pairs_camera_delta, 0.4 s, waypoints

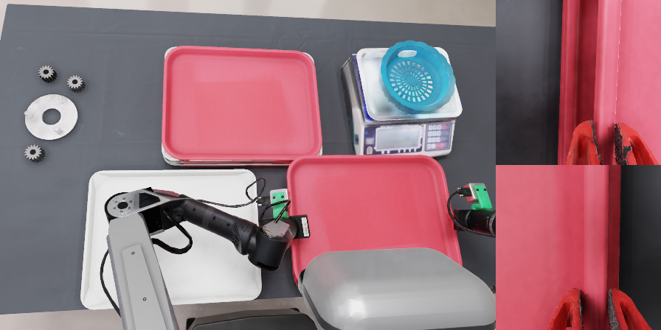R 542 138 953, -14 -1 99, 99 0 14, 11. L 107 141 899, 31 -8 95, 94 -14 -32, 9. Camera 1010, 13 -27 -95

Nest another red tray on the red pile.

R: position x=+8 y=+16 z=+26 rotation rx=-0.4 ry=+0.4 rz=+0.0 grip=-11 | L: position x=+9 y=+16 z=+24 rotation rx=-0.4 ry=+0.2 rz=+0.1 grip=-9
